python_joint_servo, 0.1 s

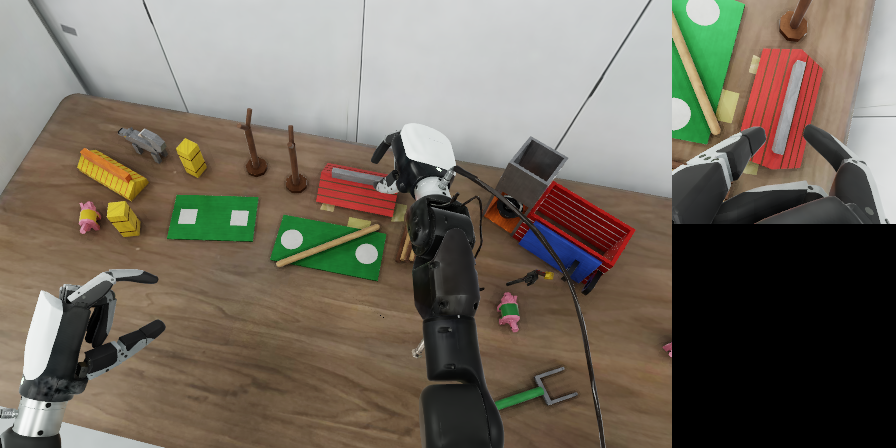R joints -50 3 -1 42 -68 7 25, 643 -8 81, 9 44 -90, 95 23 21, 31, tips -9 129 179, -6 182 173, -12 129 110, -34 125 105, -51 127 109. L joints 23 13 12 -41 23 -3 -7, 313 218 196, 50 -83 -25, 66 17 74, 50, tips 56 119 171, 51 191 164, 41 132 105, 62 129 97, 78 128 96. Camera 169 -42 764, 46 10 -88, 22 -98 0
right.servo_j([-0.874, 0.059, -0.020, 0.736, -1.187, 0.125, 0.437])
right.gripper.move(0.031)
right.move_thumb(-0.009, 0.129, 0.179)
right.move_index(-0.006, 0.182, 0.173)
right.move_middle(-0.012, 0.129, 0.110)
right.move_ring(-0.034, 0.125, 0.105)
right.move_little(-0.051, 0.127, 0.109)
left.servo_j([0.405, 0.235, 0.216, -0.716, 0.406, -0.053, -0.118])
left.gripper.move(0.050)
left.move_thumb(0.056, 0.119, 0.171)
left.move_index(0.051, 0.191, 0.164)
left.move_middle(0.041, 0.132, 0.105)
left.move_ring(0.062, 0.129, 0.097)
left.move_little(0.078, 0.128, 0.096)

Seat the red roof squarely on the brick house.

right.servo_j([-0.937, 0.066, -0.060, 0.833, -1.152, 0.155, 0.455])
right.gripper.move(0.038)
right.move_thumb(-0.009, 0.130, 0.178)
right.move_index(-0.006, 0.181, 0.173)
left.move_index(0.052, 0.192, 0.164)
